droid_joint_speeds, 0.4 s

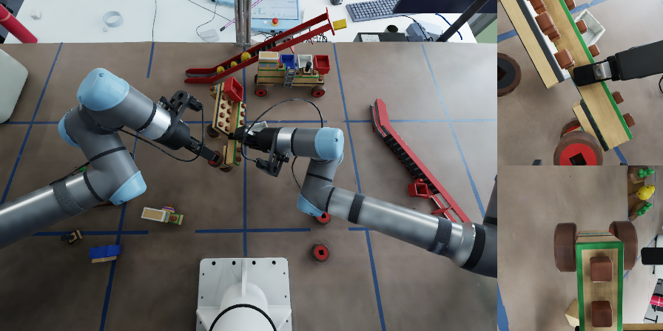R joints 27 -51 64 -3 98 -82, 483 24 90, 32 79 -53, 6 54 84, 32. L joints -37 -119 -91 -132 -128 -44, 417 101 121, -7 -50 -87, -58 -69 44, 72. Camera 184 -5 699, 32 -2 -95, -3 -100 1

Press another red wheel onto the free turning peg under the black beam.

[0.00, 0.00, 0.00, 0.00, 0.00, 0.00, 1.00, -0.04, 0.05, -0.08, 0.04, -0.04, 0.02, 0.19]
